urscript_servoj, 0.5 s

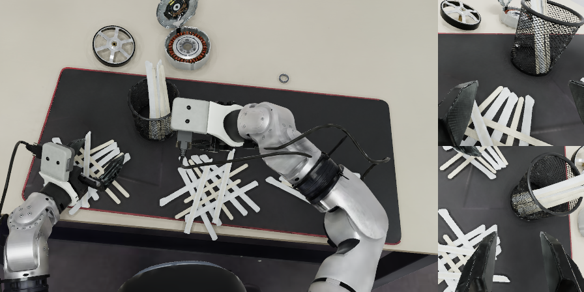R joints -64 -45 45 2 22 42 50, 364 -36 131, 35 61 -71, 93 -17 31, 41. L joints -14 23 6 0 -23 33 -34, 364 128 64, 77 -58 -26, -54 -82 22, 82. Camera 0 1 861, 41 -9 -91, -10 -99 6
servoj([-1.1095, -0.7794, 0.7767, 0.0373, 0.3905, 0.7260, 0.8713]) # right
rq_move(127) # right
servoj([-0.2477, 0.4062, 0.0966, -0.0085, -0.4020, 0.5799, -0.5948]) # left
rq_move(0) # left

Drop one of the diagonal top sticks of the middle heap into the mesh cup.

servoj([-1.2875, -0.8059, 1.1473, 0.2015, 0.0115, 0.0161, 1.2876]) # right
